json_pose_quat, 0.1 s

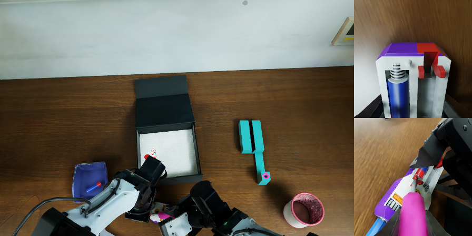R 213 24 61, 18 74 -65, 80 28 54, 21. L 241 102 19, -2 0 -100, 97 -23 -2, 44. Camera 60 -7 941, 47 0 -88, -3 -100 -1
{"right": {"position": [0.213, 0.024, 0.061], "rotation": [0.116, -0.446, -0.790, -0.405], "gripper": 0.021}, "left": {"position": [0.241, 0.102, 0.019], "rotation": [0.005, -0.786, -0.619, 0.007], "gripper": 0.044}}

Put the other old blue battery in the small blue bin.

{"right": {"position": [0.211, 0.022, 0.059], "rotation": [0.120, -0.449, -0.789, -0.402], "gripper": 0.007}, "left": {"position": [0.240, 0.102, 0.019], "gripper": 0.033}}
